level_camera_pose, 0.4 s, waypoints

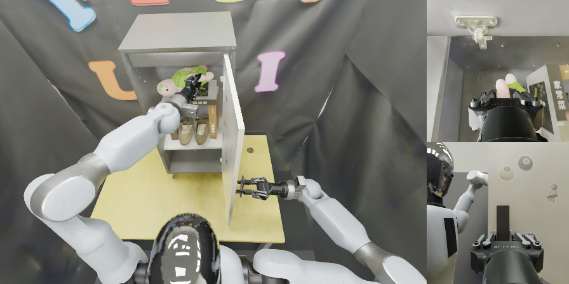R 84 725 361, -99 -17 0, 0 0 100, 30. L -65 494 759, 37 8 93, -3 100 -8, 30. Camera 1250, -2 78 63, 100 2 0
R521681340401483500500500600030 L484623440537508593497600492030

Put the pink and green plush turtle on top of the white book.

R521681340401483501501500600000 L484628440536508593497600492000
